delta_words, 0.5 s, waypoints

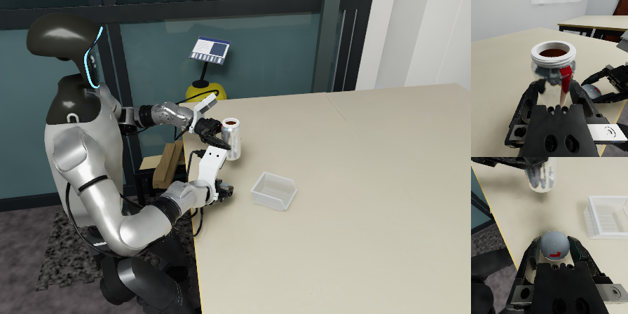R -35 650 791, 34 51 79, 91 2 -41, 49. L -8 574 893, 85 19 -50, -51 -1 -86, 52. Camera 689, 0 57 82, 100 0 0

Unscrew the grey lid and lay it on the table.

R left 3 down 23 away 1 tipaway 0 close 41 L right 1 down 1 away 6 ccw 3 close 41
